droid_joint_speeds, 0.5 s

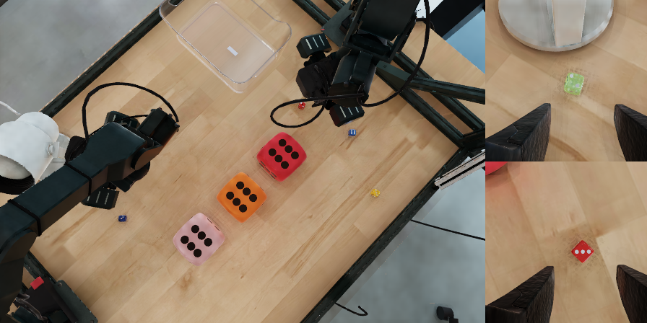R joints 24 68 29 -38 13 41, -41 -256 61, 12 29 -95, 93 -36 0, 36. L joints 17 123 80 -62 -39 -113, 184 163 49, 57 34 -74, 52 -86 0, 37. Camera -105 21 705, 11 -10 -99, -71 -71 0

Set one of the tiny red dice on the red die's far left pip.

[-0.11, 0.43, 0.16, 0.01, -0.08, 0.84, 0.55, 0.00, 0.00, 0.00, 0.00, 0.00, 0.00, 0.55]
